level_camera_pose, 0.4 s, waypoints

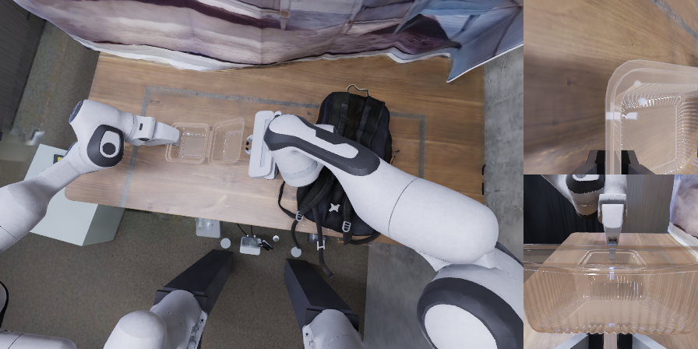R -52 748 203, -84 53 9, 11 0 99, 10. L -303 829 237, 62 78 -8, 77 -63 -10, 2. Camera 883, 0 99 15, 100 0 0
R487687301416553509511500599010 L424707309562578492577437490002

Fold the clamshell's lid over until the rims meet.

R482687301422562509511500599010 L424713309549587494586450490000
